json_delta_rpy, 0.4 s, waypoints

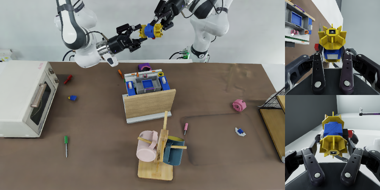R 340 -12 400, -14 90 41, -11 40 -91, 68. L 334 39 422, 62 -68 -39, 11 -42 90, 40. Camera 1031 -35 884, -58 3 -81, 1 100 2

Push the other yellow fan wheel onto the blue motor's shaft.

{"right": {"position": {"x": 18.7, "y": -122.1, "z": -36.0}, "rotation": {"roll": -23.5, "pitch": -3.7, "yaw": 1.0}}, "left": {"position": {"x": 28.1, "y": -5.3, "z": -14.5}, "rotation": {"roll": -0.5, "pitch": 18.2, "yaw": 9.9}, "grip": 0.00}}
